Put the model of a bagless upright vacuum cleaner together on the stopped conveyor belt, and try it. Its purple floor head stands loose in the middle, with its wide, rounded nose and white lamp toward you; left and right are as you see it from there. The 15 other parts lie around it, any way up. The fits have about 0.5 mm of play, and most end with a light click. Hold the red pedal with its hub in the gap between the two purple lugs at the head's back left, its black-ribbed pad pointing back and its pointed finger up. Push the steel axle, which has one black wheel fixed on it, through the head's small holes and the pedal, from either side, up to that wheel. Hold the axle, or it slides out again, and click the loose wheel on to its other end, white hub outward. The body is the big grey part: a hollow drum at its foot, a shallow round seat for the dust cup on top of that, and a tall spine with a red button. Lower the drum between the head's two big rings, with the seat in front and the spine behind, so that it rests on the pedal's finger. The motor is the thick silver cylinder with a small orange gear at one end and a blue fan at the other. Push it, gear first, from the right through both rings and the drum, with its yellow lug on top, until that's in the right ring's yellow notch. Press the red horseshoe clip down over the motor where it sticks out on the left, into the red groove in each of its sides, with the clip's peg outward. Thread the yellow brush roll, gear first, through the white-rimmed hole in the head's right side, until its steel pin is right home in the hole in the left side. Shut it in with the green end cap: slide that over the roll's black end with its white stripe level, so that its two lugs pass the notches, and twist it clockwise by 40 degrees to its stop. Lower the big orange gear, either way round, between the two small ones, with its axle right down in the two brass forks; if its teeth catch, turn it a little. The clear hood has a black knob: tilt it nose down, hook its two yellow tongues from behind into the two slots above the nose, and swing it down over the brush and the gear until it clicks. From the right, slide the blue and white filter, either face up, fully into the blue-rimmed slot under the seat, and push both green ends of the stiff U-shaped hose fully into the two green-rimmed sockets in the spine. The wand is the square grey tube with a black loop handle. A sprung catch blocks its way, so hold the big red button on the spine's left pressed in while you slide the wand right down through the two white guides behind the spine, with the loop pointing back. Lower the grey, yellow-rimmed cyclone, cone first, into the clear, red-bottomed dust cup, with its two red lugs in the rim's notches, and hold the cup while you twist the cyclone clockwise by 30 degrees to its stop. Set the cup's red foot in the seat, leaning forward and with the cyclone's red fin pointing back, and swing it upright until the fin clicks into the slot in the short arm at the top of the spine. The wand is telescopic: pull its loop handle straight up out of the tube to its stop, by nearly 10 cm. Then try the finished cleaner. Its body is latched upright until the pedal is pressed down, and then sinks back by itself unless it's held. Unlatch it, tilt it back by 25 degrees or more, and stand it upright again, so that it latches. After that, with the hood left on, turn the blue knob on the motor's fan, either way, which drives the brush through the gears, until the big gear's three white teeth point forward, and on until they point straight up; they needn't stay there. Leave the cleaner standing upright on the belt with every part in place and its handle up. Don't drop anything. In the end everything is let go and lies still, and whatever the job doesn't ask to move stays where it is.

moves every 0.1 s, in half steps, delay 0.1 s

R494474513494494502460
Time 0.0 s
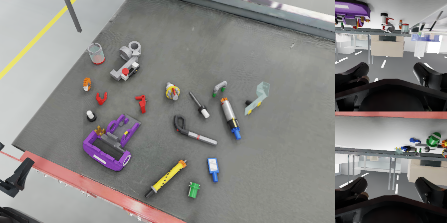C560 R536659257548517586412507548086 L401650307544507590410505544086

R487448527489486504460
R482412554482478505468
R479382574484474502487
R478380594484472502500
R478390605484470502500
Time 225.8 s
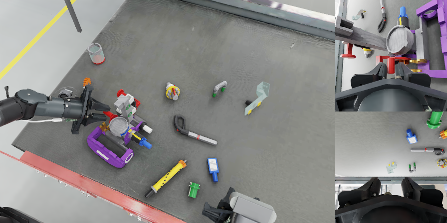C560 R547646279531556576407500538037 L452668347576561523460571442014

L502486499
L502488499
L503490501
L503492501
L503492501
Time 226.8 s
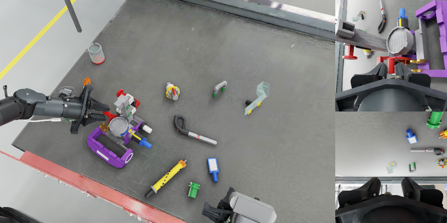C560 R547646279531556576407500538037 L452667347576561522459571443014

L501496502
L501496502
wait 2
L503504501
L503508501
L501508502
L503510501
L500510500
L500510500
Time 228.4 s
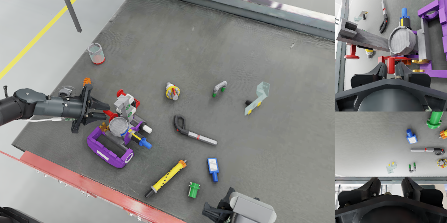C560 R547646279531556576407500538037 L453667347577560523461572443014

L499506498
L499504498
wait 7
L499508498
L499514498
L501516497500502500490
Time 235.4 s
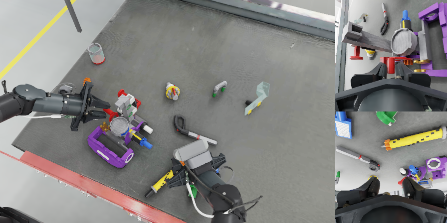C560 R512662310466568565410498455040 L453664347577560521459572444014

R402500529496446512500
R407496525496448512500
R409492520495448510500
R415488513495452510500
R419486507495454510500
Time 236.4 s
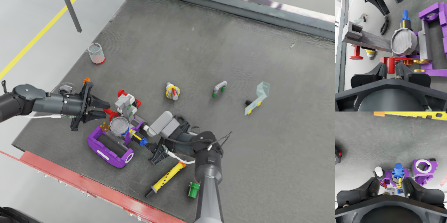C560 R491672326441571539438492422040 L453664347577560521459572444014

R454478481502486510500
R458474484502488510500
R464466484502490510500
R464466484502492512500
R462466484502492512500
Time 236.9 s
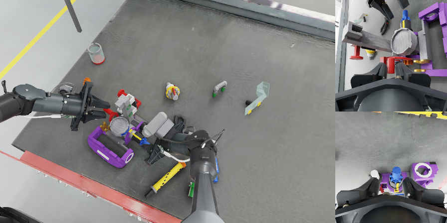C560 R488676327441572537440491420040 L453664347577560521459572444014

R460468485502492512500
R459470483502490512500
R465466481502490512500
R469460480502490512500
R473458478502492510500
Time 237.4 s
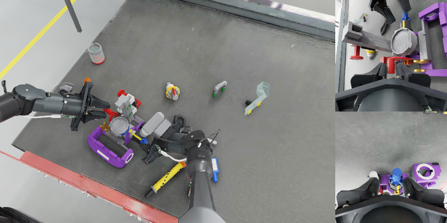C560 R486678328441571537440491421040 L453664347577560521459572444014

R473456478502492510500
R473456478502492512500
R472456476501490513500
R474460478500490511500
R480470480501492508500
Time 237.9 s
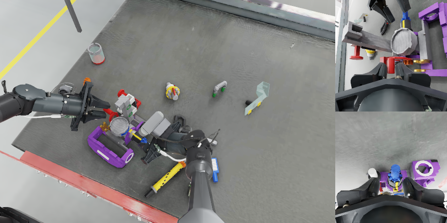C560 R485675327439570537441491420040 L453664347577560521459572444014

R487484488500496504500
R493494494
R498502494
R500504496
R501504497
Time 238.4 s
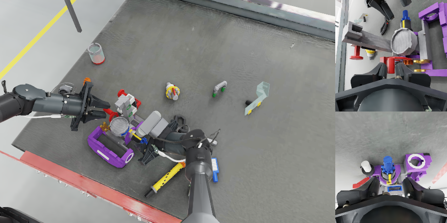C560 R483672326436568536443490418040 L453664347577560521459572444014

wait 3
R501516504497500499500
R503530507497502497500
R498540511
R495542515497502497500
R495536515
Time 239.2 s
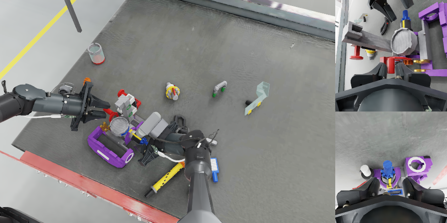C560 R482676326436569535443488419040 L453664348577560521459572444014

R492528514
R492522514
R490518514
R490516514
R493518515
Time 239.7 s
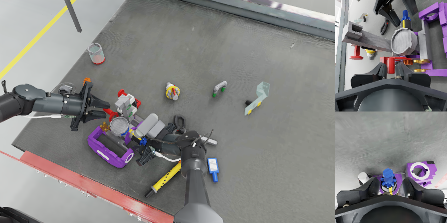C560 R480680327437570534442487419040 L453664348577560521459572444014

R493518515
R494512513
R496506512
R498502511
R497500510
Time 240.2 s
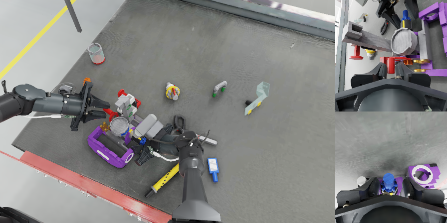C560 R479682328437570534442486420040 L453664348577560521459572444014

R499500509
R499500509
R501500508
R500500506
R501500504
hold
R501500502500500500460
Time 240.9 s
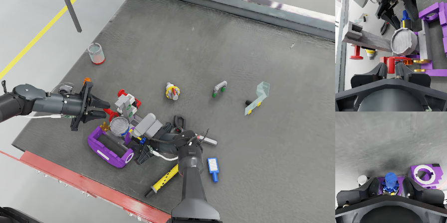C560 R479682329437570534442488419040 L453664348577560521459572444014

R501500502500500500460
R500500500498502501469
R500500500498502501469
R500500500498502501469
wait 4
R499494503499500503490
R497490503496500506490
R497490503494500507490
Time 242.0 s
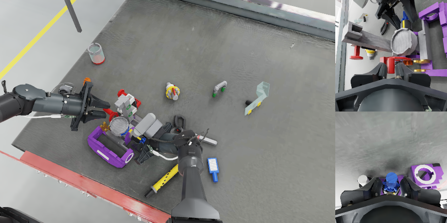C560 R479682329437570534442487419032 L453664348577560521459572444014

R498490501494500507490
R498490501494500507490
R498490501492500507490
R498490501492498507490
R498490501492498507490
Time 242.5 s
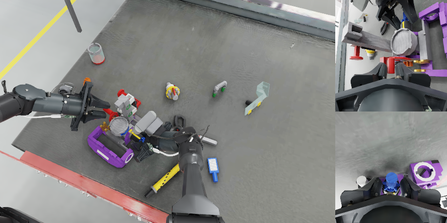C560 R478682329434569530443480420032 L453664348577560521459572444014

R499496498492498507490
R502502495491498505490
R502502495493498505490
R503500497
R503500497
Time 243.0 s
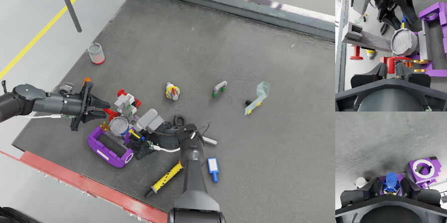C560 R477682330432568527444474422032 L453664348577560521459572444014

R503500497
R505500496
R505500496
R505500496
R503500497
R503500497
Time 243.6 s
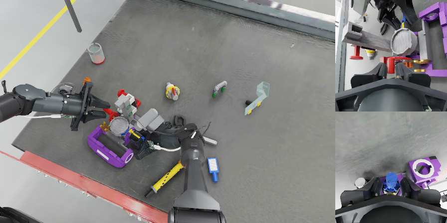C560 R477682330431568526444473422032 L453664348577560521459572444014

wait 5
R496500501
R494498502
R491496505503500501490
R488496507
R486494509
R483494511
R483492513503500503490
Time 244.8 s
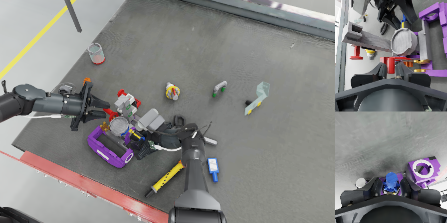C560 R477682330431568526444473422032 L453664348577560521459572444014

R482492513
R483492513
R485492510
R485492510
R485492510
